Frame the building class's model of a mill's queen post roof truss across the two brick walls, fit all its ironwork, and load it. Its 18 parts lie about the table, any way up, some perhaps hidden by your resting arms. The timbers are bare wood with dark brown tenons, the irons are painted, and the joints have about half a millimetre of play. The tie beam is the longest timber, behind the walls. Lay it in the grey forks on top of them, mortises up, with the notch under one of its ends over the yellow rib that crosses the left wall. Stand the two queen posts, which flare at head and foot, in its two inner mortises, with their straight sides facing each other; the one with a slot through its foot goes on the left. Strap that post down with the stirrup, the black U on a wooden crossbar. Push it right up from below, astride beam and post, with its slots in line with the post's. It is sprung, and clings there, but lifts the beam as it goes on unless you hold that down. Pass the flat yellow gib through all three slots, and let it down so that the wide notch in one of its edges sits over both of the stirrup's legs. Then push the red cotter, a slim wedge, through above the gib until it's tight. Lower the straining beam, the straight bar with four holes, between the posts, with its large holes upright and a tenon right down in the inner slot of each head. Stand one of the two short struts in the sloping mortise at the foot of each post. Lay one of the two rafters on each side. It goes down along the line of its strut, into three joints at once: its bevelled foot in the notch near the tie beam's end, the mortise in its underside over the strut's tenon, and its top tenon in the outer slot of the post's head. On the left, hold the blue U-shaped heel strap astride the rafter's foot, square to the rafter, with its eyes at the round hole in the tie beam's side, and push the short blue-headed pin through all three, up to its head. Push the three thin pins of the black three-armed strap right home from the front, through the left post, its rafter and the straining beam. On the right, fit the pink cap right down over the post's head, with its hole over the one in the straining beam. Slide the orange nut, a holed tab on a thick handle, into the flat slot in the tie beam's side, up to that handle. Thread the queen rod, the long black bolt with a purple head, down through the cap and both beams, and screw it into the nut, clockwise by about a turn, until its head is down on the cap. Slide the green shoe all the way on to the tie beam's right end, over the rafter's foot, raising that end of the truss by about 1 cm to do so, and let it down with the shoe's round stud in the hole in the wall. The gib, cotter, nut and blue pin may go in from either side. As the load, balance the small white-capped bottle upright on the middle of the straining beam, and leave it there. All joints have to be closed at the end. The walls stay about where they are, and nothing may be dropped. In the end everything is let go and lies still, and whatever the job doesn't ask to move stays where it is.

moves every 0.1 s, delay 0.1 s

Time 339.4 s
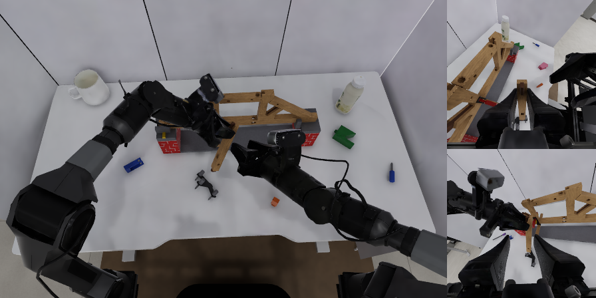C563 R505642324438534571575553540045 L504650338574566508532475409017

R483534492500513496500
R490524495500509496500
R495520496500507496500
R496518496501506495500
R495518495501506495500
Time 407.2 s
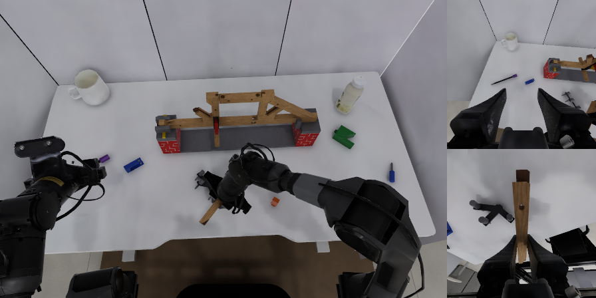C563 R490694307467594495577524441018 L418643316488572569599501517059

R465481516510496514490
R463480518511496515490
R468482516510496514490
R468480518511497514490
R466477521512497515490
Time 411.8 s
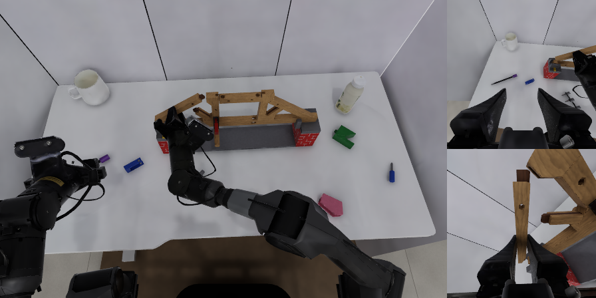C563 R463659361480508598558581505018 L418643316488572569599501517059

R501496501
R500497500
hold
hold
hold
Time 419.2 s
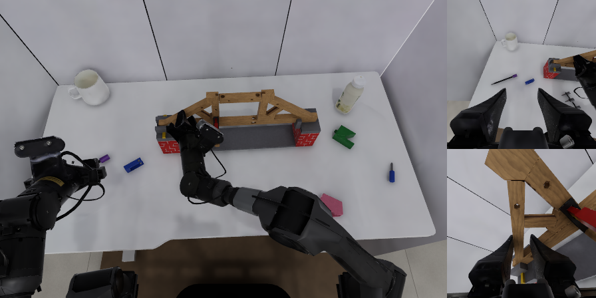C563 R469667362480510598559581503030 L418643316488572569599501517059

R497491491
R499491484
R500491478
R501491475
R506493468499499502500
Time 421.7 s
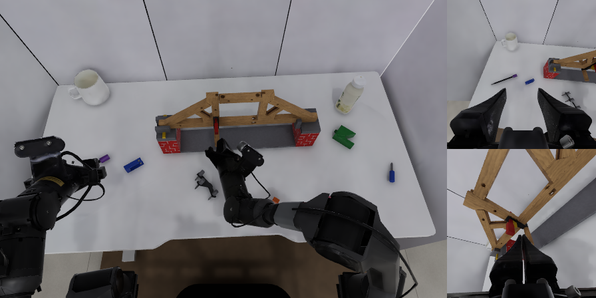C563 R494674345479526594563577493000 L418643316488572569599501517059

R488485499502497503500
R490487499502497502500
R493490498502498501500
R496494499
R497497499
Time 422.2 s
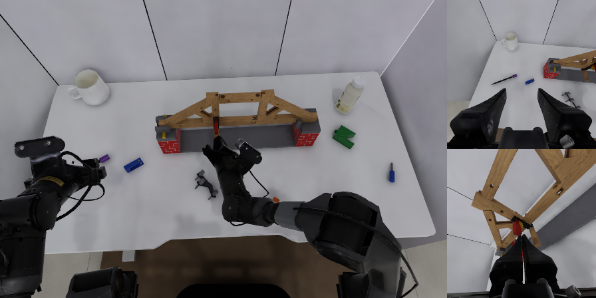C563 R492671346477524594562579495000 L418643316488572569599501517059

R498499499
hold
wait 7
R501500502
R500499503
R500499505
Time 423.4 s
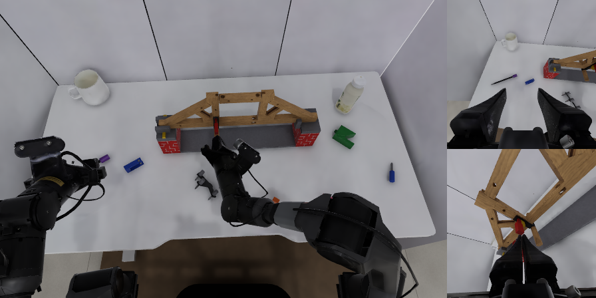C563 R491670346476524594562579496000 L418643316488572569599501517059

R500500506
R500501506499499500500
R501503507
R501503507499500500500
R501502506
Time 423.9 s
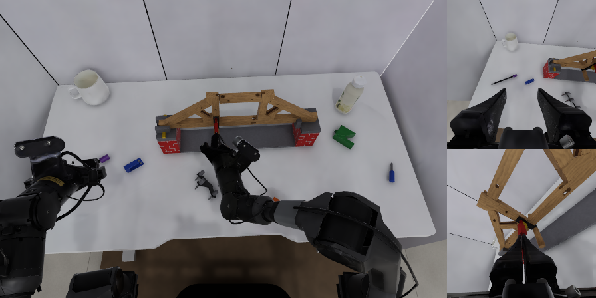C563 R491669347475523594561579497000 L418643316488572569599501517059

R502503506
R503504506
R503504506500500500500
R502503505
R502504505
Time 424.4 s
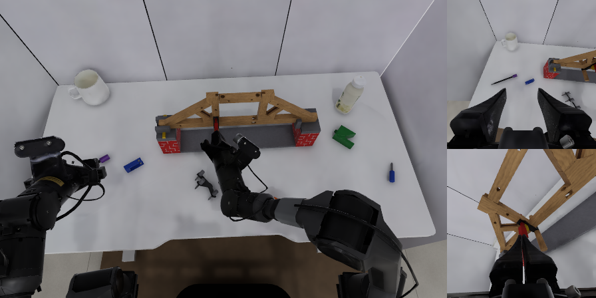C563 R491668348475522594561579497000 L418643316488572569599501517059

R503505504
R503505504
R503505504
R503505504
R503505504
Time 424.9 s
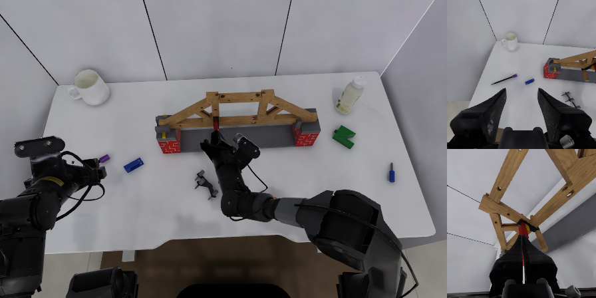C563 R490668348475522594561580498000 L418643316488572569599501517059

R503504503
R503504503
R502502501
R501502501
R501502501
R501502501
R501502501
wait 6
R501503494
R500504488498500500500
R501505479
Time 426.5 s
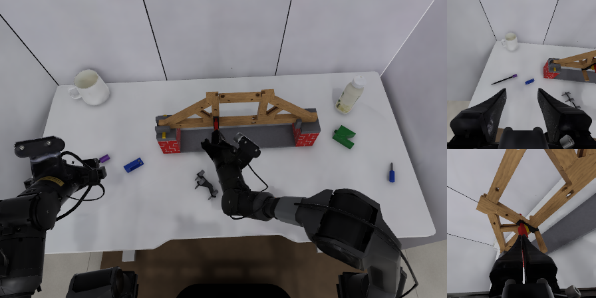C563 R491669349475522594560580497000 L418643316488572569599501517059

R501504471
R513496472498501496500
R526487478498502494500
R532483484498502492500
R536487491497502491540
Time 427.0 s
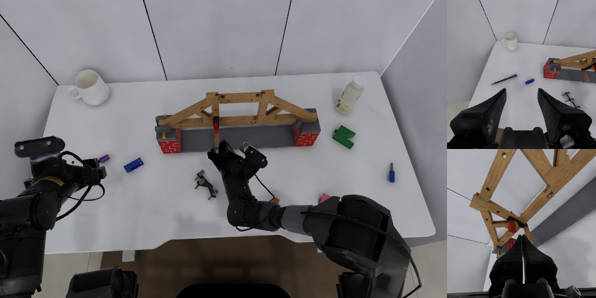C563 R497671342479529593565576491000 L418643316488572569599501517059

R538491498495501490540
R540493501494501489532
R540494501494500489512
R540495499494499489500
R539495499494499490500
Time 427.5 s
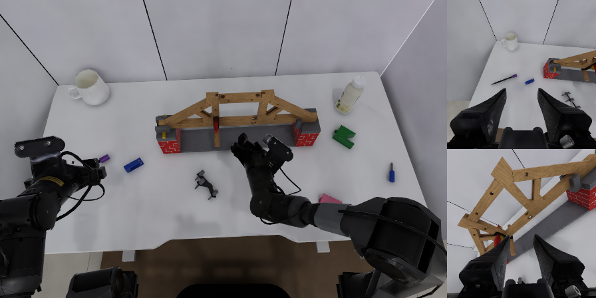C563 R515668344487539591574565483044 L418643316488572569599501517059

R540496497494498490500
R540496496493497490500
R539497495493497491500
R538497495494496491500
R539497495495494491500
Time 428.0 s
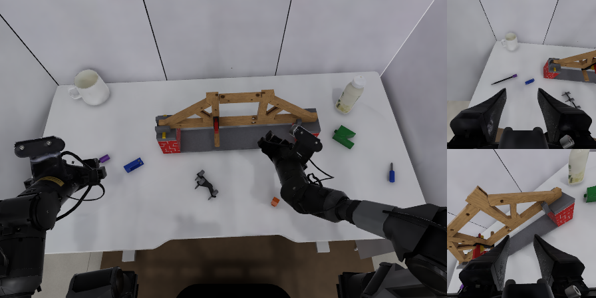C563 R533668345493549587581553477044 L418643316488572569599501517059

R538498495495494492500
R537498496496493492500
R536497498497492491500
R536497499497491491500
R535498500497490491500
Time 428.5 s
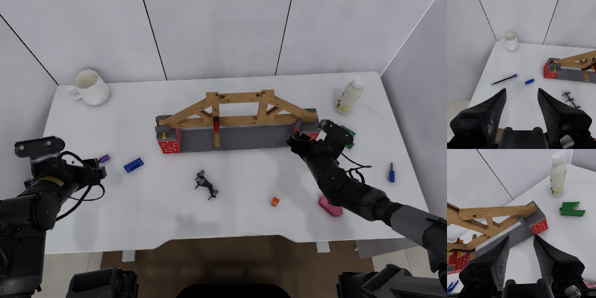C563 R552669345495557582587543476044 L418643316488572569599501517059

R535500500497490491500
R534501500497490491500
R534504499496491491500
R534506499495491491500
R533506498494492491500
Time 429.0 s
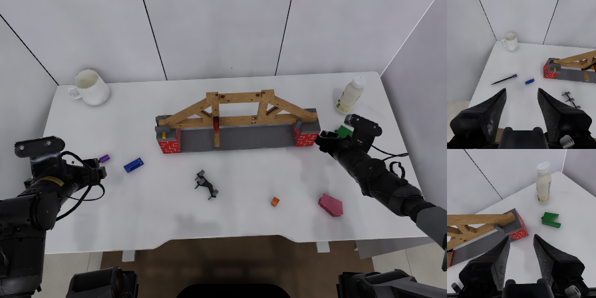C563 R570671346495563577593532480044 L418643316488572569599501517059

R532507497493493492500
R532509496492494492500
R532511496491495493500
R532512492490497494500
R532513490490497494500
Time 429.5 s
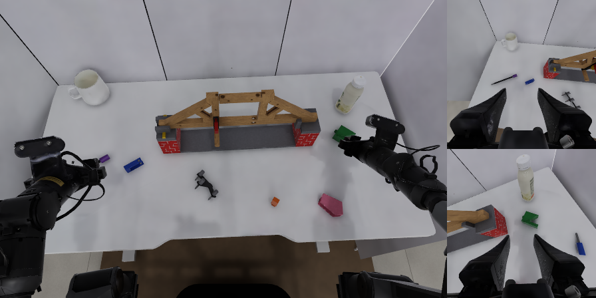C563 R587676344497573568596521482044 L418643316488572569599501517059

R532513488490498494500
R531513486490499495500
R531513485489499496500
R530513484489499496500
R529513482489499496500
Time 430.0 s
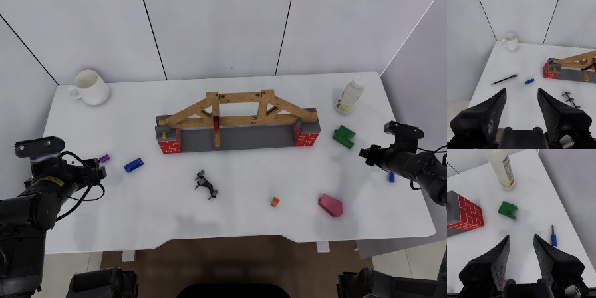C563 R603683338502583555597512478044 L418643316488572569599501517059

R528514481489500497500
R527514481490500497500
R517508488494499498500
R513508491495499498500
R511508492495498498500
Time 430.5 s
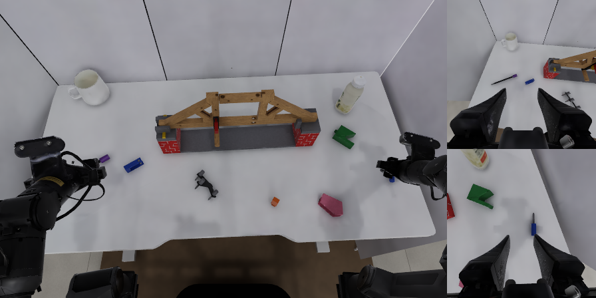C563 R615690329506590542596506474044 L418643316488572569599501517059

R511508492495498498500
R509507493496498499500
R506505496497498499500
R503504499498497498500
R502504501499497498500
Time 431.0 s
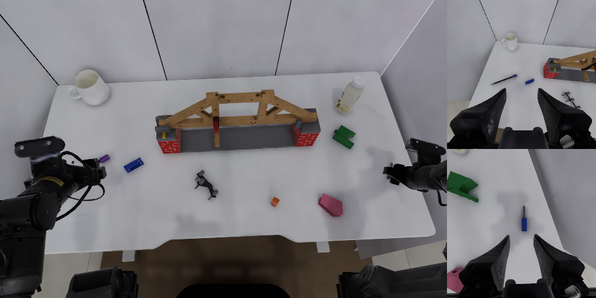C563 R620694325507593536596504472044 L418643316488572569599501517059

R501504502
R502504503500498498500
R502504504
R502503504
R501500505501498498500
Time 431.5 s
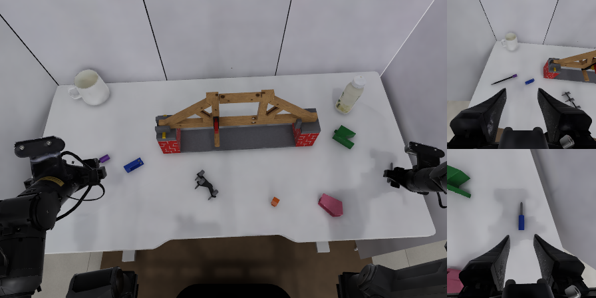C563 R622697323506594533596503472044 L418643316488572569599501517059

R499498505
R498497505
R498497505
R498496505501498498500
R498497505
R498497504
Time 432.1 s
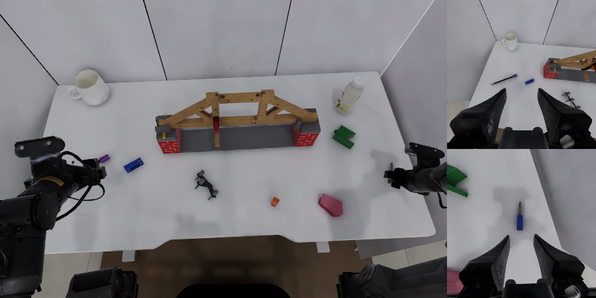C563 R622698323507594532596502473044 L418643316488572569599501517059

R499497503
R499498502
R500498501
R500498501
hold
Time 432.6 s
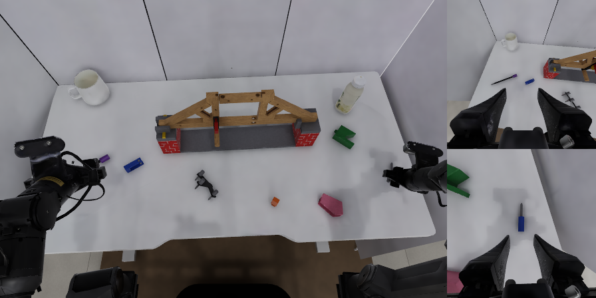C563 R622698324507594533597502474044 L418643316488572569599501517059

hold
hold
hold
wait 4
R500508503500502500487
R499514505500504500487
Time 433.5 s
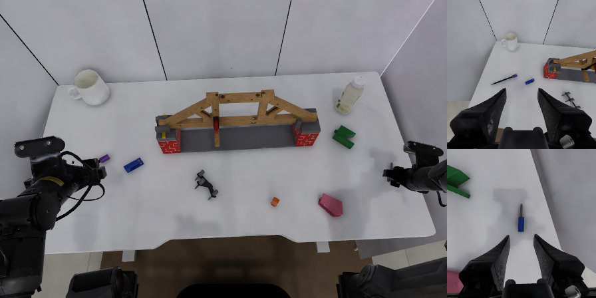C563 R622697324508594533597501474044 L418643316488572569599501517059

R499517505500504500493
R499518503499503501500
R500517501
R499514500
R499512500
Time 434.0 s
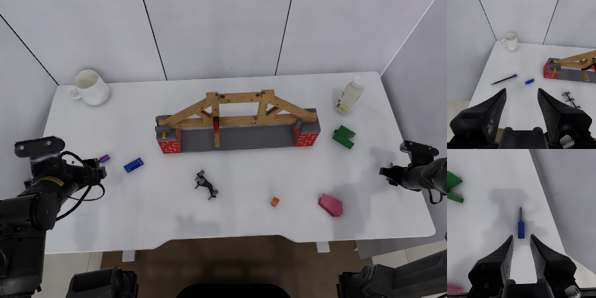C563 R622702327510594534596500471031 L418643316488572569599501517059

R499511501
R499512502
R499510502
R499509501
R499508501
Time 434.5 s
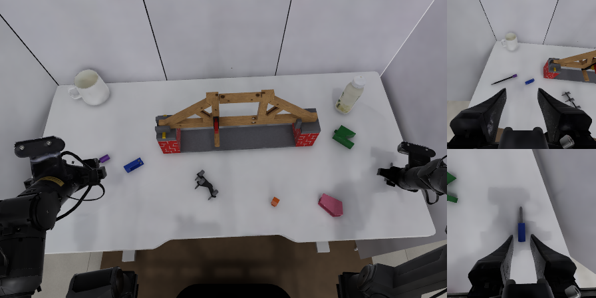C563 R622705328510594533595501470031 L418643316488572569599501517059

R499507501
R499506500
R499505499
R499504499
R499504499
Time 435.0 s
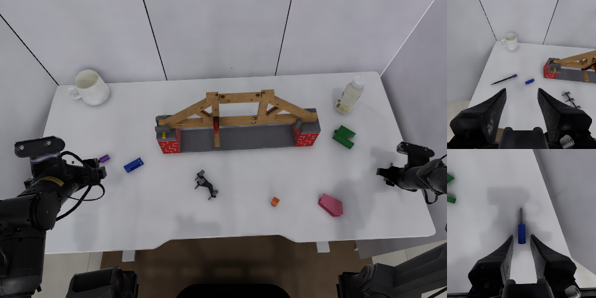C563 R623706328510594534595501470031 L418643316488572569599501517059

R499504499
R499504499
R499502499
hold
hold
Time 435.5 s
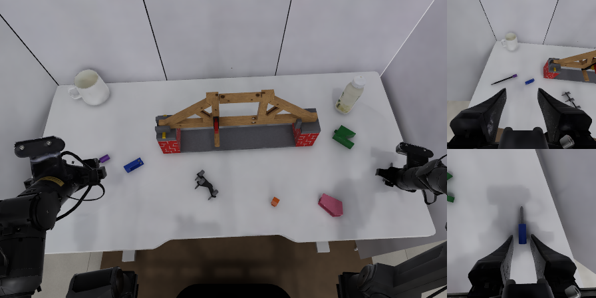C563 R622706328509594533595501470031 L418643316488572569599501517059

R500501500500500500470
R500501500500500500470
R500500500500500500485
R500500499500500500488
R500500499500500500488
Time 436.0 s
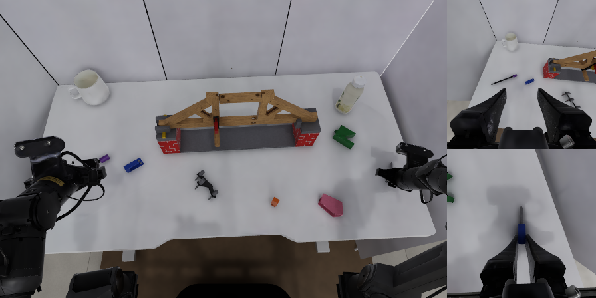C563 R622707328509594533595501470014 L418643316488572569599501517059

R500500500500500500488
hold
hold
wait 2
R500494499 L510497507500503496472
R500489499 L519495515500506493472
